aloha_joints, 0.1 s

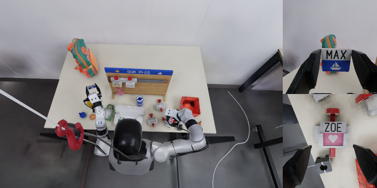R joints 52 -116 -39 -9 47 15 51, 222 -250 71, 7 25 -97, 96 -27 0, 69. L joints -28 14 17 -42 -6 47 20, 347 268 257, 89 40 23, 41 -91 1, 47. Camera -107 -45 1069, 46 1 -89, 4 -100 1
[-0.486, 0.238, 0.297, -0.738, -0.113, 0.815, 0.345, 0.58, 0.908, -2.029, -0.675, -0.163, 0.816, 0.267, 0.888, 0.85]

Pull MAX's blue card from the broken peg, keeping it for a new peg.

[-0.483, 0.247, 0.301, -0.735, -0.107, 0.811, 0.345, 0.03, 0.908, -2.029, -0.675, -0.163, 0.816, 0.267, 0.888, 0.86]
